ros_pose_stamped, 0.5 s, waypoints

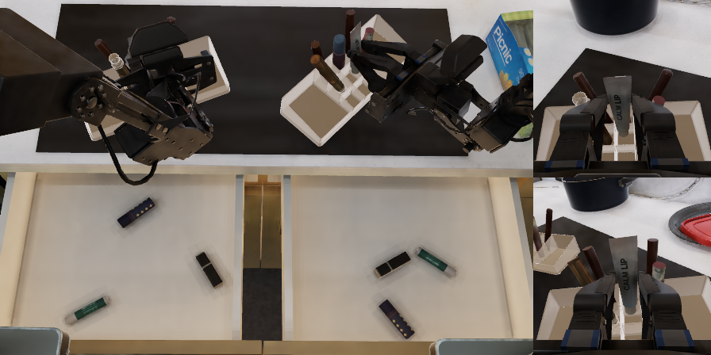R 495 -150 96, 69 71 -13, 71 -70 -9, 22. L 471 162 112, 84 40 -38, 40 -91 -7, 24. Camera -13 -8 810, 39 -1 -92, 1 -100 2
right_pose: {position: {x: 0.4948, y: -0.1501, z: 0.0957}, orientation: {x: -0.706, y: -0.261, z: -0.594, w: 0.283}}
right_gripper: {position: 0.0216}
left_pose: {position: {x: 0.4713, y: 0.1623, z: 0.1117}, orientation: {x: -0.816, y: -0.153, z: -0.539, w: 0.143}}
left_gripper: {position: 0.0238}

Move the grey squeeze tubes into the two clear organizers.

right_pose: {position: {x: 0.4948, y: -0.1500, z: 0.0782}, orientation: {x: -0.707, y: -0.263, z: -0.596, w: 0.276}}
right_gripper: {position: 0.0114}
left_pose: {position: {x: 0.4698, y: 0.1604, z: 0.0934}, orientation: {x: -0.815, y: -0.146, z: -0.542, w: 0.144}}
left_gripper: {position: 0.0139}
